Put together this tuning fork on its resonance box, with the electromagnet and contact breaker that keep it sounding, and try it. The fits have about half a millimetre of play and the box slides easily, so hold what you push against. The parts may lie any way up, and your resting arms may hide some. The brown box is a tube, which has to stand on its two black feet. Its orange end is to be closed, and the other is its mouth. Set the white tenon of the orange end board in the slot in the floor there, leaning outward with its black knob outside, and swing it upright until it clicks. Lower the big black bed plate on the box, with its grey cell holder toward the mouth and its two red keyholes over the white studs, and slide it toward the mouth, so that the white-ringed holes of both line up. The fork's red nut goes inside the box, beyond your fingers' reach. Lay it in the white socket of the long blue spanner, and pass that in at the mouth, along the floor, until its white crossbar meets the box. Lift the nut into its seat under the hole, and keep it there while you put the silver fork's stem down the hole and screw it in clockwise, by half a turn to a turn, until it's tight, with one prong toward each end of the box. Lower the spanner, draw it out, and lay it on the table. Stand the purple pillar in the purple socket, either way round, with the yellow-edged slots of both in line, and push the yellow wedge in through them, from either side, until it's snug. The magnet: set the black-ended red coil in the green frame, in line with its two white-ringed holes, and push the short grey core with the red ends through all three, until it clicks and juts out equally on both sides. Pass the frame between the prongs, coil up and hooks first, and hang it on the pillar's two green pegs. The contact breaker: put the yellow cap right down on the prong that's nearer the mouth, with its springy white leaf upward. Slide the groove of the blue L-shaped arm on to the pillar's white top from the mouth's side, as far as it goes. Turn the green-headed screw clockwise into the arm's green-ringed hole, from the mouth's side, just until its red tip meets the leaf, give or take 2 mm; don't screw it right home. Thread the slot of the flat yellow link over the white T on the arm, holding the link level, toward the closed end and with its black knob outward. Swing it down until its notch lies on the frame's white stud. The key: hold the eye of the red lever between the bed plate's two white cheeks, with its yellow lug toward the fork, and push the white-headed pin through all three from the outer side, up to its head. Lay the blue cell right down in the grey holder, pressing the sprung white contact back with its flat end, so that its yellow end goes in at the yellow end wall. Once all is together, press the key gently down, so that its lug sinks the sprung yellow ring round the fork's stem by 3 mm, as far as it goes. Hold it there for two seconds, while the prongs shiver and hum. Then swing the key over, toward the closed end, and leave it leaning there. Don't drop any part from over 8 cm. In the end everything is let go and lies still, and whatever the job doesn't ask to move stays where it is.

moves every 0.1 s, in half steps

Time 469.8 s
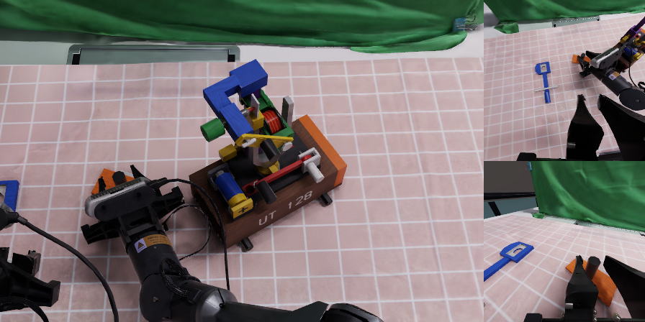C560 R454705359459526588591499542043 L437665312509578561598504482026

R502504502
hold
hold
hold
hold
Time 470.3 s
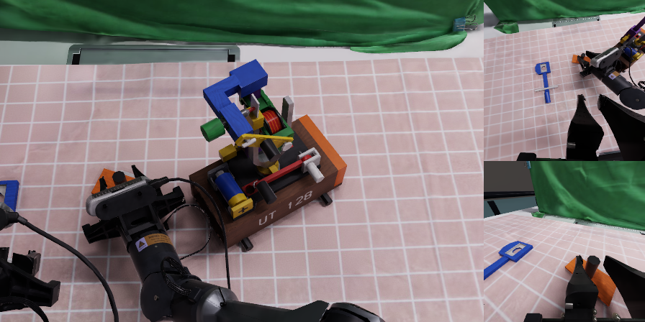C560 R454705359459526587591500542043 L437665312509578561598504482026

R500500498500500500460
R500500498500500500460
R500500498500500500472
R500500498500500500484
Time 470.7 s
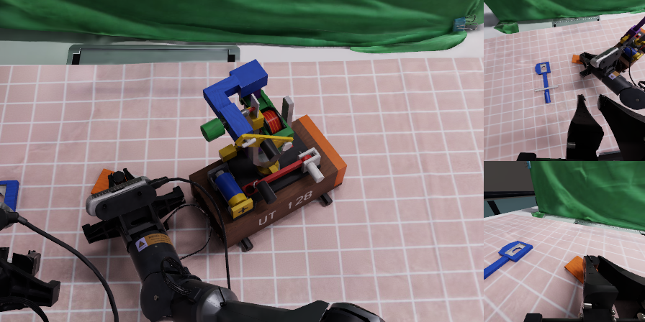C560 R454705359459526587591499542017 L437665312509578561598504482026

R500500500500500500484
R500500500500500500484
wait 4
R500486498 L500500500500500500540
R500470498 L500500500500500500540
R498446498502498502490 L500500500500500500540
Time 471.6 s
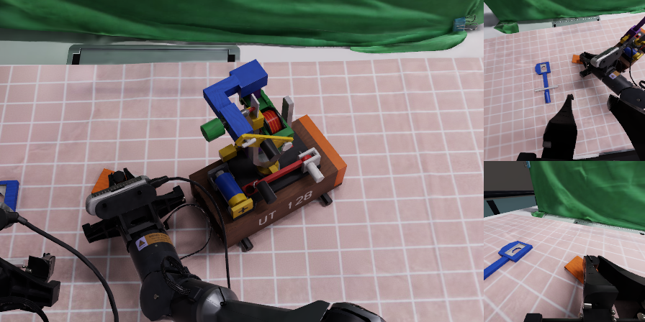C560 R454704359459527587591499542017 L437665312509578561598504482066

R496422498 L500500500500500500538
R494406496506496506490 L500500500500500500525
R492402497509494507490 L500500500500500500509
R492414495509494507490
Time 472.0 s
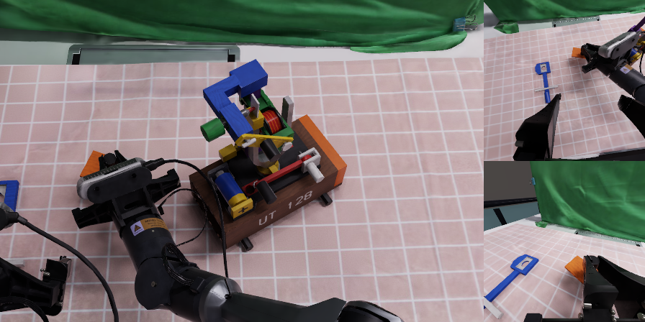C560 R453691360457523587590502544017 L437665312509578561598504482097

R491416493509494507490
R493412492510494505490
R493408490510492505490
R495402490511492507490
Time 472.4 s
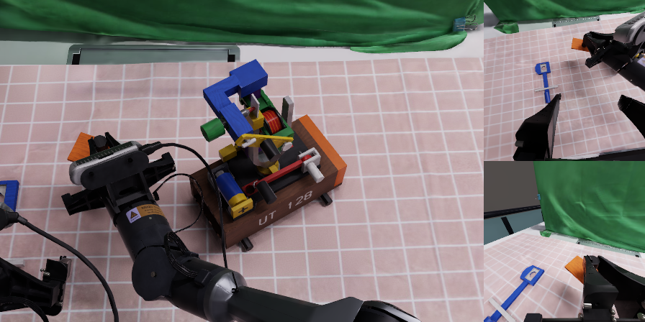C560 R452678359454518587589505546017 L437665312509578561598504482097

R495398488511492509490
R495398488511492507490
R497426490510494505490
R499422490510494505490
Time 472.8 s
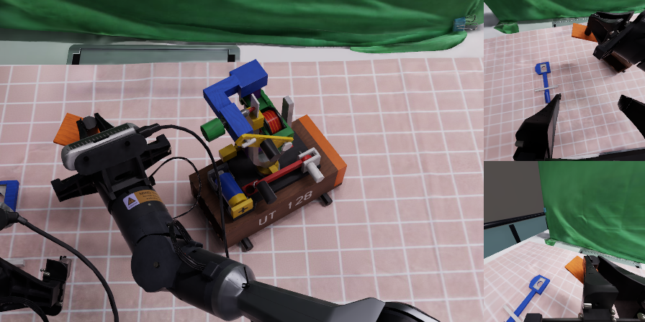C560 R451666358451513586587507549017 L437665312509578561598504482097

R501412490511492507490
R501398486511492509490
R501416490509494507490
R505416490511494507490
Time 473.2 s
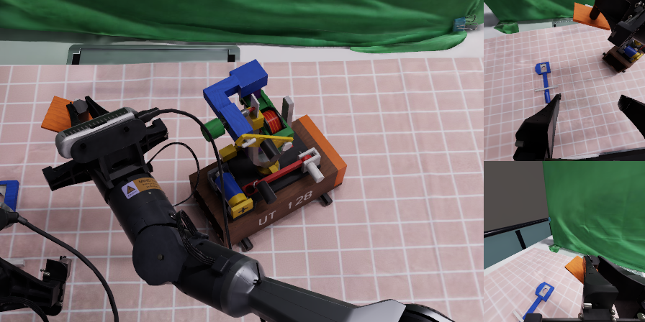C560 R451654356447508585585509552017 L437665312509578561598504482097

R509410487509494509490
R511398487509492511490
R509418489509494509490
R513418489509494509490
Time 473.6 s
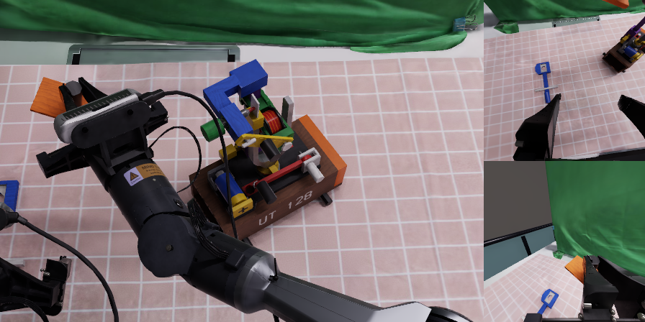C560 R452643355444503583583512555017 L437665312509578561598504482097

R515412487511494509490
R517398483511492511490
R515418487509494509490
R517418485509494509490
